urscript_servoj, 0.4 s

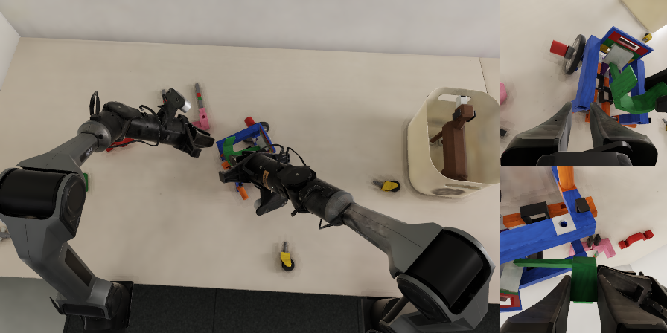R joints 46 99 -55 -83 -2 -71, 309 39 137, 51 55 -66, -46 82 33, 24. L joints -6 109 -61 -66 53 85, 365 120 115, 19 -72 -67, -72 -56 40, 17. Camera -3 0 878, 37 2 -93, 6 -100 0
servoj([0.8098, 1.7248, -0.9519, -1.4512, -0.0299, -1.2365]) # right
rq_move(191) # right
servoj([-0.1014, 1.8980, -1.0678, -1.1439, 0.9261, 1.4889]) # left
rq_move(209) # left

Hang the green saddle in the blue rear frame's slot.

servoj([0.8935, 1.7774, -0.9930, -1.2208, 0.1431, -1.5092]) # right
rq_move(255) # right
